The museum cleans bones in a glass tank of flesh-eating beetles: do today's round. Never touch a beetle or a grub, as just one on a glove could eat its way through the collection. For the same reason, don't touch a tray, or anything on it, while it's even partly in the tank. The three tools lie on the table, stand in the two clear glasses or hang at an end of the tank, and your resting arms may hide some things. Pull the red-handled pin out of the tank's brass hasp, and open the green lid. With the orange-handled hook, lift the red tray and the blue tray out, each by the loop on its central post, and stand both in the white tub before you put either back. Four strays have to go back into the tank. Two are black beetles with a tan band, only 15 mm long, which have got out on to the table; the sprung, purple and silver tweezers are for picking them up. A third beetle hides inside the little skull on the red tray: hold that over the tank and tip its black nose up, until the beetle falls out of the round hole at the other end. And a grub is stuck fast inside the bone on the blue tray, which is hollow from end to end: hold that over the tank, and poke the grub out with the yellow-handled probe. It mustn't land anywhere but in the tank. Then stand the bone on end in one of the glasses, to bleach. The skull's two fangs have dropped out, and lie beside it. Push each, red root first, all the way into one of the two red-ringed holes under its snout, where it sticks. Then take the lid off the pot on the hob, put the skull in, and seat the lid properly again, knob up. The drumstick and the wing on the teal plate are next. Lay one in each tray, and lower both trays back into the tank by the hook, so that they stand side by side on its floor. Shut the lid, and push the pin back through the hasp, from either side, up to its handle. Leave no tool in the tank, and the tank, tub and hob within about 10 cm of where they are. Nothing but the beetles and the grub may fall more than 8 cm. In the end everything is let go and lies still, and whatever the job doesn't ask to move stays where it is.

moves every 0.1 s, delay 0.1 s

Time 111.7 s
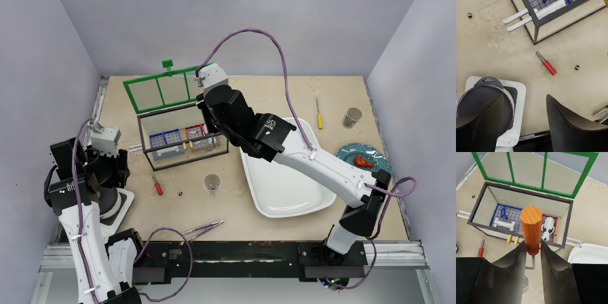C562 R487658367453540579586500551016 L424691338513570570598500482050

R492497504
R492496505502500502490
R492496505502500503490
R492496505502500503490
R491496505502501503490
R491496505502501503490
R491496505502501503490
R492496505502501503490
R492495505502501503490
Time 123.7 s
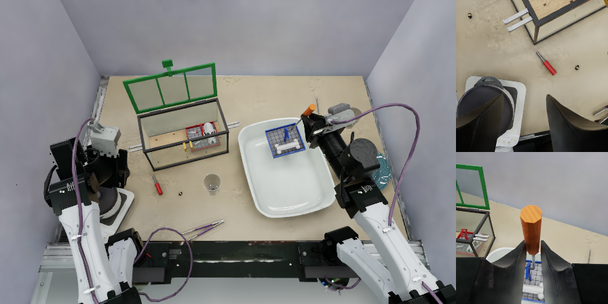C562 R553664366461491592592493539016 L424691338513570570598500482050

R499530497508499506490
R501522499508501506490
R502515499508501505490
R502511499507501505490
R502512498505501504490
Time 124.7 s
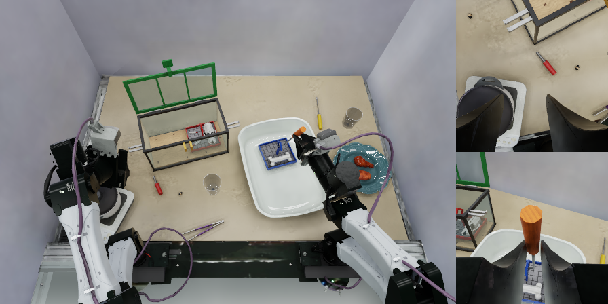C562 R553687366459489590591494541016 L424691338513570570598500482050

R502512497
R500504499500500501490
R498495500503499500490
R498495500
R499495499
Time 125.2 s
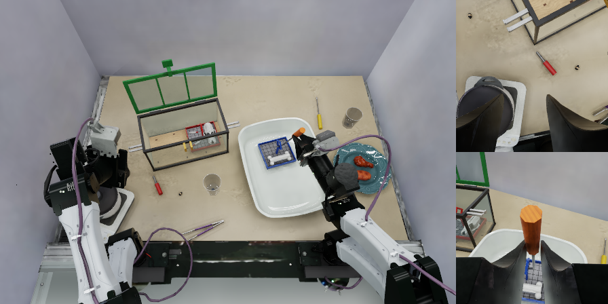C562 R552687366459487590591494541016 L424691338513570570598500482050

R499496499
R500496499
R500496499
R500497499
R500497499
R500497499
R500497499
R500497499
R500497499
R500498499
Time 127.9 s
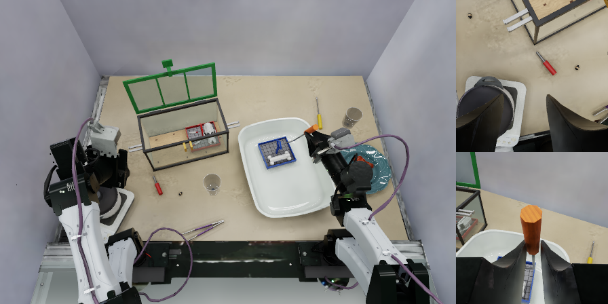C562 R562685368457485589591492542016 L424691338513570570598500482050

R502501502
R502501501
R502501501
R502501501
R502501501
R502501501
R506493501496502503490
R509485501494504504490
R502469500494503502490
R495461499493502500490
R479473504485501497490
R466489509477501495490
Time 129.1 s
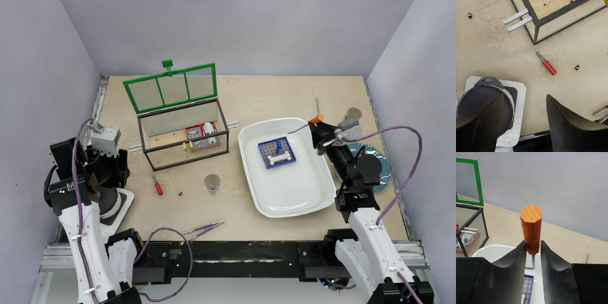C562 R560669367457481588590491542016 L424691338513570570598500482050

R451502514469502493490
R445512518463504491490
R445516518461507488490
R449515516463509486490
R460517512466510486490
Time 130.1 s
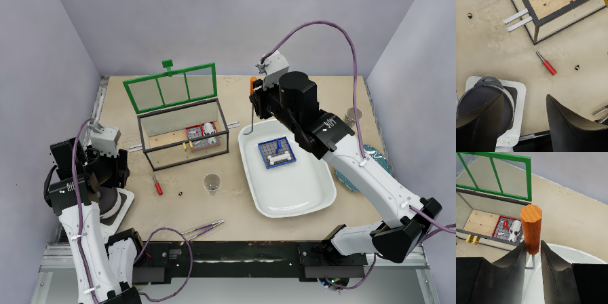C562 R518655377453533582587501549016 L424691338513570570598500482050

R505511496495503496490
R500503499499501498490
hold
hold
hold
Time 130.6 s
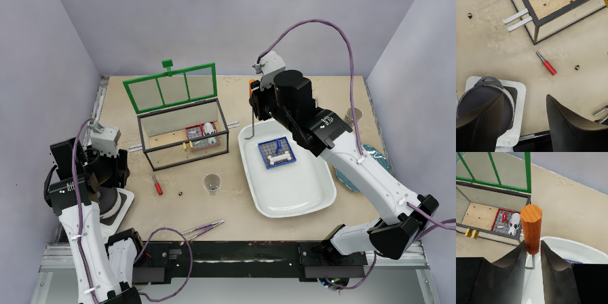C562 R518657376454537581587501549016 L424691338513570570598500482050

R500502501
R501502501
R502502501
R502501500
hold
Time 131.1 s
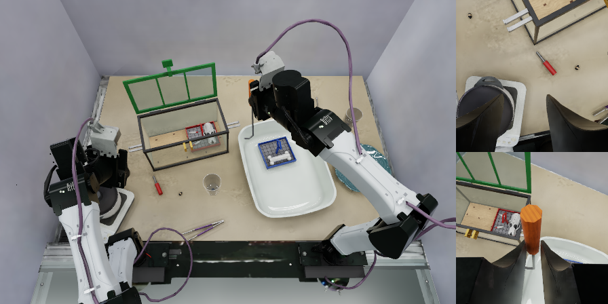C562 R517657376455538581587501548016 L424691338513570570598500482050

hold
hold
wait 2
R495505504502501499490
R490510508503502499490
R471507519510502502490
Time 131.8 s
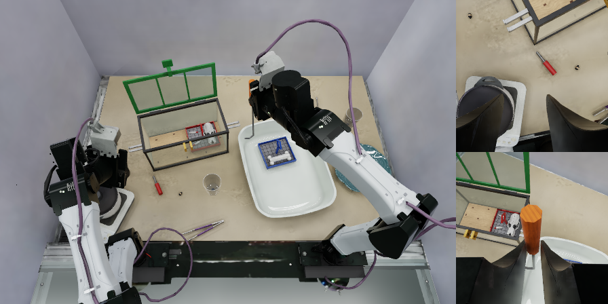C562 R517657376456537582588500548016 L424691338513570570598500482050

R456506529515501505490
R446511535519501507490
R444513537522501508490
R455518532521501508490
R464521527519501509490
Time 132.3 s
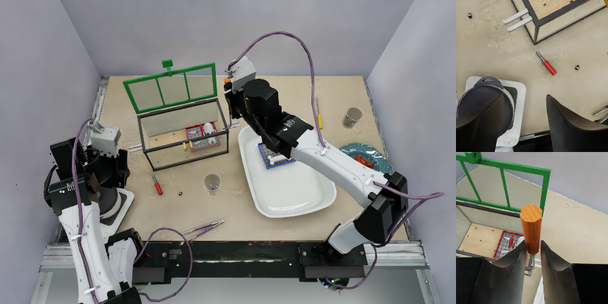C562 R499663385454523586588496548016 L424691338513570570598500482050

R481527518515502508490
R491532511511502506490
R498537505508501505490
R500539502506500504490
R500532501505500503490
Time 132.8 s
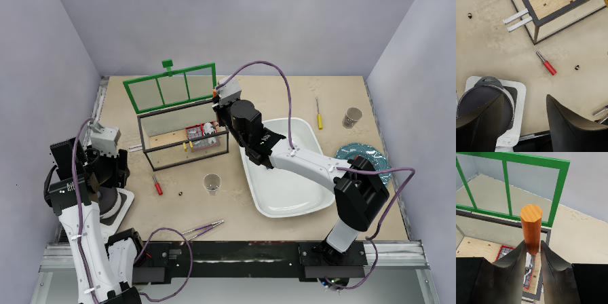C562 R492679390454511588588495547016 L424691338513570570598500482050

R500525501504500502490
R497502502505499504490
R493485502507498506490
R494485501505498505490
R495489500504498503490
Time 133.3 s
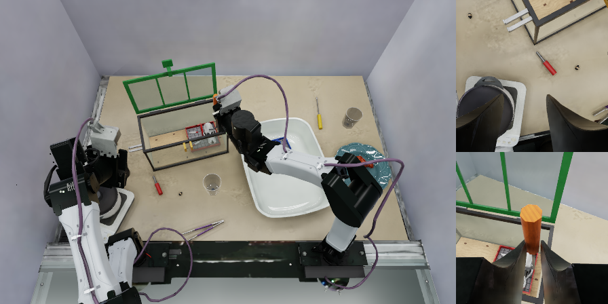C562 R492684391454506588588496546016 L424691338513570570598500482050

R496493500503498501490
R497495500502498501490
R497496500502498501490
R497496500502498501490
R497496500502498501490
R497496500
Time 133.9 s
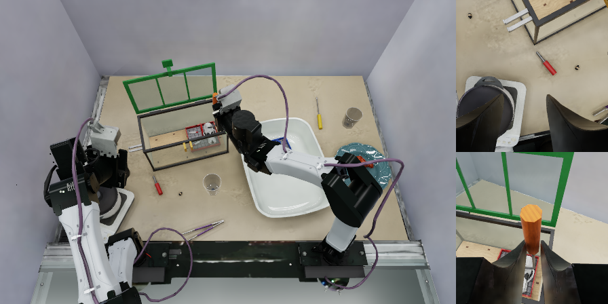C562 R491683391454505588588497547016 L424691338513570570598500482050

R497497500
R497497500
R497497500
R498498500
R498499500
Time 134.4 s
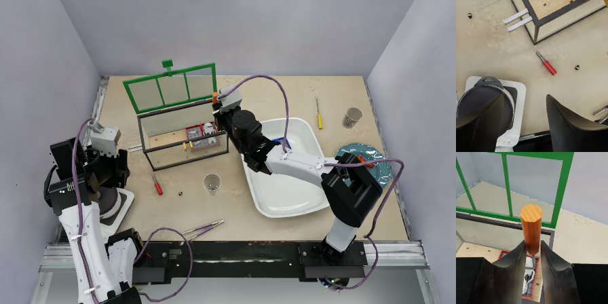C562 R491682391454504589588497547016 L424691338513570570598500482050

R498499500
R498499500
R498499500
R498499500
hold
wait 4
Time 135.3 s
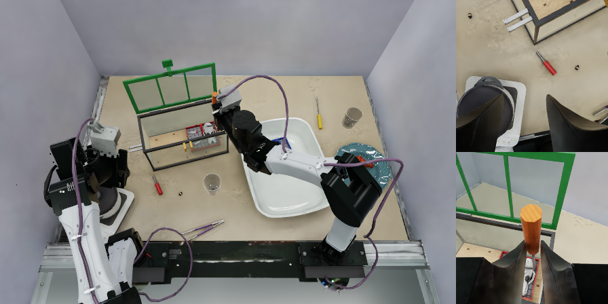C562 R491682391453503588588497547016 L424691338513570570598500482050

hold
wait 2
R496503499499500499490
R492507497497501497490
R486506495498501497490
R482505493498501497490
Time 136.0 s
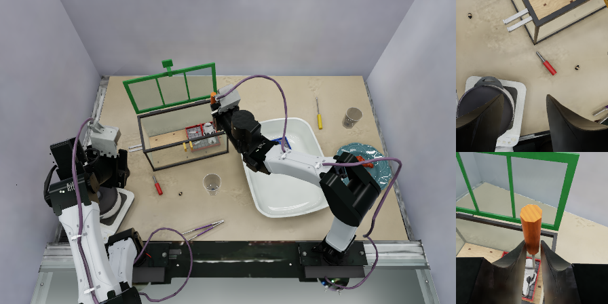C562 R489682391452503587587497548016 L424691338513570570598500482050

R485505494498501497490
R490506496497502497490
R496503499498503499490
R500499500499503500490
hold
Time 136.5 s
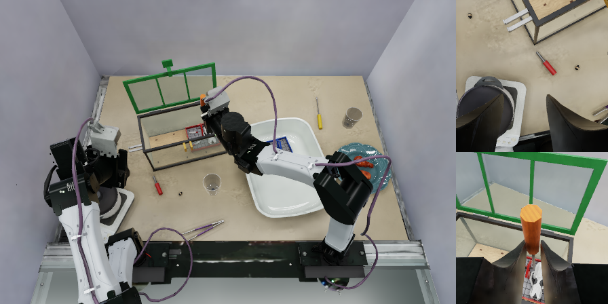C562 R482681388449502586586496551016 L424691338513570570598500482050

R502500500
R503501500
R503501500
R503501500
R503501500
R503501500
R503502500
R503502500
R502501500
R502501500
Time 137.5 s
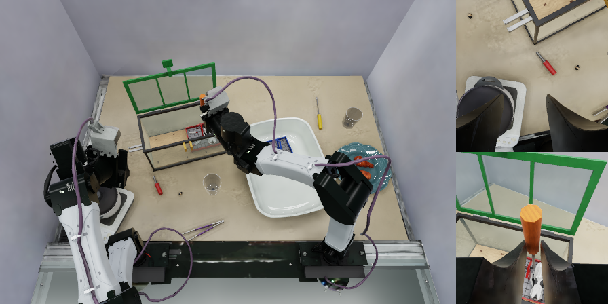C562 R482681388450502586586497550016 L424691338513570570598500482050

R502502500
R502502500
R502503500
R502502500
R506484498500503503490
R511466497500504506490
R511454496502504508490
R511445495503503509490
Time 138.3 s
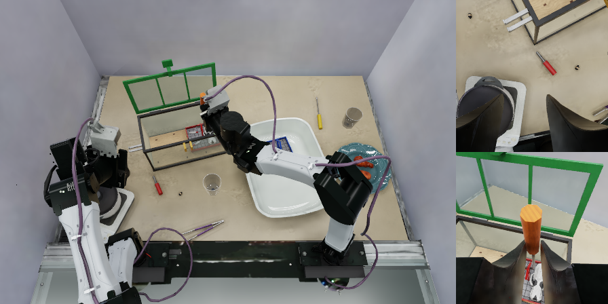C562 R482679389451502587587497549016 L424691338513570570598500482050

R510441494503502509490
R509439494503502509490
R511428493503502508490
R512419492503502508490
R509421494502502506490
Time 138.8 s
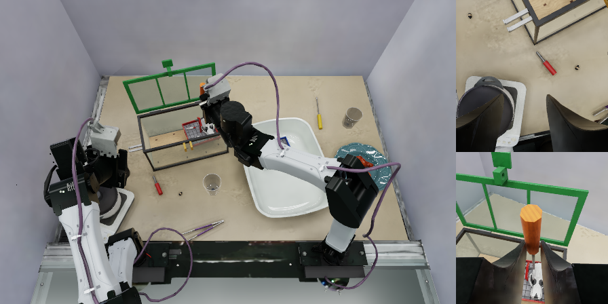C562 R483669389452501588588498548016 L424691338513570570598500482050

R507427496500502504490
R508430495
R509433493
R512442493498500500490
R513453494497499499490
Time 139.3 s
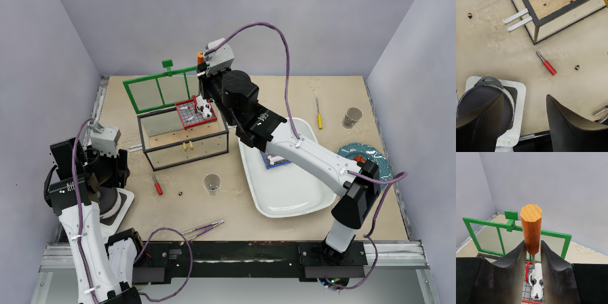C562 R483638388452495588588500548016 L424691338513570570598500482050

R526475485496499498490
R538490478496499497490
R552499468498497497490
R566491460501497500490
R574485456503496502490
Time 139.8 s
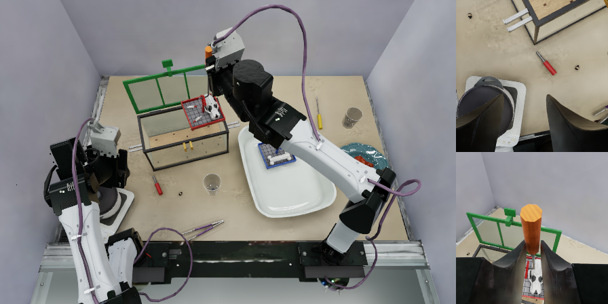C562 R492634382451503587587497549016 L424691338513570570598500482050

R575484454504496503490
R570493454503495502490
R565505457502495500490
R560517458501494499490
R558523459500494499490
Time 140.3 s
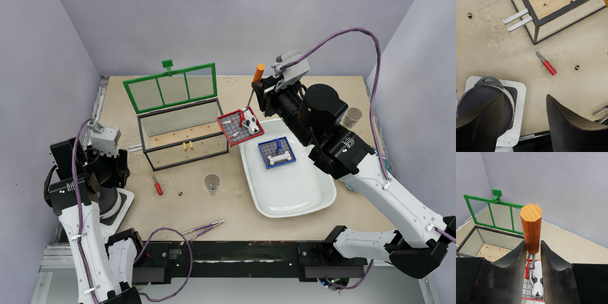C562 R520631366448499586586498552016 L424691338513570570598500482050

R556529459500493499490
R554530458501493499490
R549532458501492499490
R544534458500491498490
R534533463499490497490
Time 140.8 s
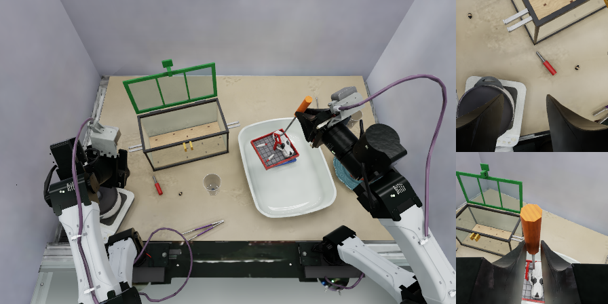C562 R546641352448499585585497552016 L424691338513570570598500482050

R525533466498489497490
R513537473498487497490
R506542477499486497490
R496549482499486498490
R490551486501486498490
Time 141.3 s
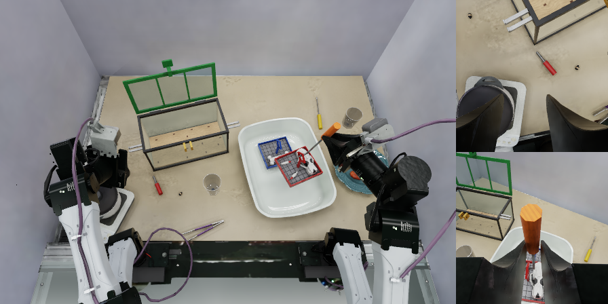C562 R562653343449500586586496551016 L424691338513570570598500482050

R488550492503489499490
R493549497504494499490
R497540501505497499490
R499532502505499499490
R499525502504499499490
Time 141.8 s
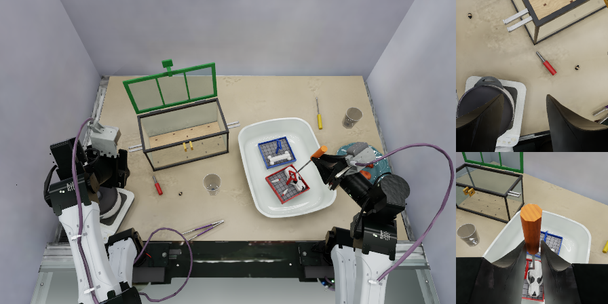C562 R559674340442502581581497558016 L424691338513570570598500482050

R499525502502499499490
R500526502499500500490
R501527502498500500490
R501524502
R501524502
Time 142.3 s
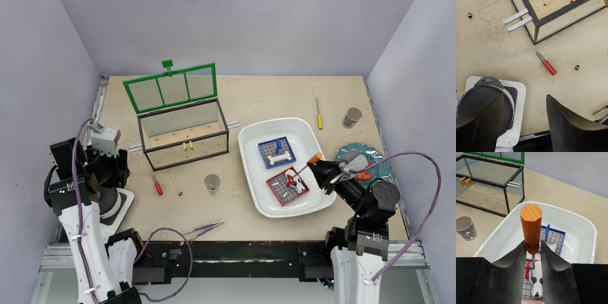C562 R559682340441502580580496559016 L424691338513570570598500482050

R501522502
R501517502
R499506502499499500490
R497498501499497500490
R497499501
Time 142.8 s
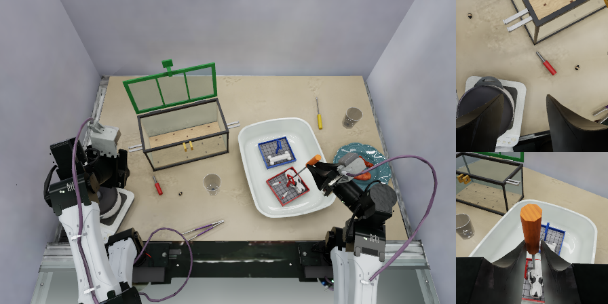C562 R559684340440501580580495560016 L424691338513570570598500482050

R498500501
hold
R499502499
R499502500
R499503500
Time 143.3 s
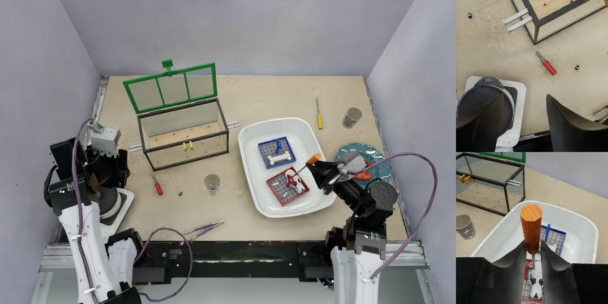C562 R559684341439501579579496561016 L424691338513570570598500482050

R500503500
R500503500
R500503500
R500503500
R500503500
R500503500
R500503500
R509512505496501501490
R518520510494503502490
R523512511496502501490
R521503510499500500490
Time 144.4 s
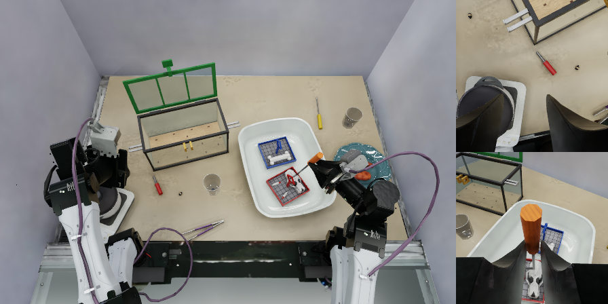C562 R562684342442502581581497559016 L424691338513570570598500482050

R514499506500496500490
R511497504502495499490
R503496500502494499490
R497494498503493498490
R493495496503494498490
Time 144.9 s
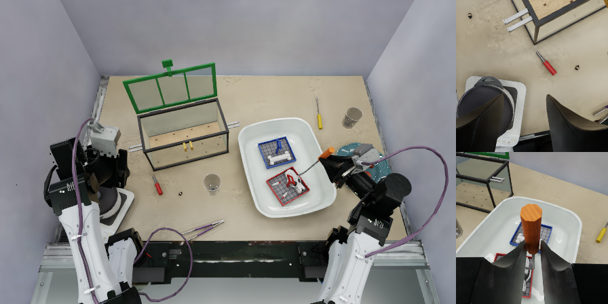C562 R569685346442503582582498558016 L424691338513570570598500482050

R495497497502496499490
R497500498
R497502498
R498503498
R498503498
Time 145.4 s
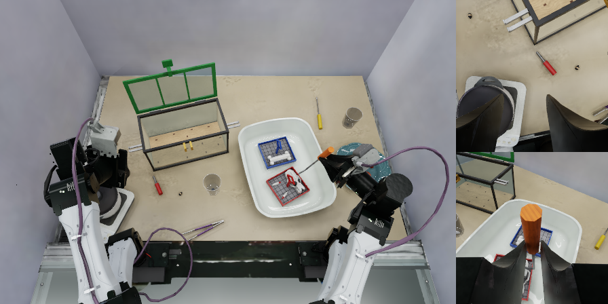C562 R568683345440501580580494560016 L424691338513570570598500482050

R498503498
R498503499
R498503499
R498503499
R498503499
R498503499
R499503499
R500503499
R500503499
R500503499
R499493497 L510503496499503502500
R497484495 L519505491499506503500
R499467497496503504490 L532514486496512505500
